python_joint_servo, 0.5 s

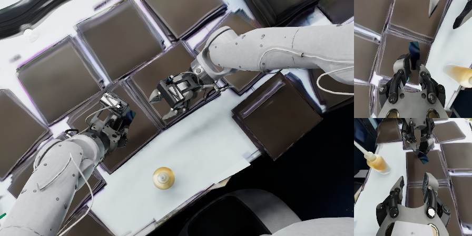R joints 7 -70 -53 -60 -21 -38 -36, 478 -13 132, 0 89 -46, 100 0 0, 49. L joints -17 -67 55 -77 -3 -21 0, 501 91 113, 22 -56 -80, -93 -37 1, 11. Camera 281 63 963, 17 -12 -98, -57 -82 0
right.servo_j([0.120, -1.227, -0.926, -1.053, -0.370, -0.669, -0.625])
right.gripper.move(0.049)
left.servo_j([-0.305, -1.161, 0.956, -1.344, -0.050, -0.370, -0.005])
left.gripper.move(0.011)

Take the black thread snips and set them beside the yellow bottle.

right.gripper.move(0.050)
left.servo_j([-0.274, -1.244, 0.963, -1.158, 0.197, -0.652, 0.151])
left.gripper.move(0.000)
